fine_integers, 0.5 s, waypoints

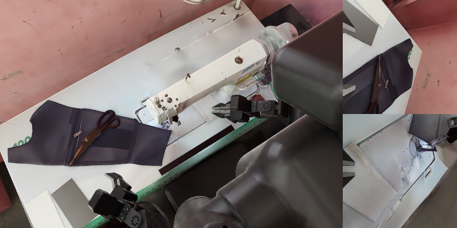R 240 -60 36, 55 51 -67, 77 -63 15, 9. L 198 413 171, 72 40 -57, 50 -87 2, 75. Camera 83 240 939, 25 -15 -96, -53 -85 0
23994,-6050,3588,-23833,-12294,-11582,947,19812,41301,17127,-25062,-6853,-13212,7452

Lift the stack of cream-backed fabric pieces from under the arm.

22652,-7211,4363,-19066,-20564,-7727,2369,21244,32476,19245,-28311,2254,-15213,7354
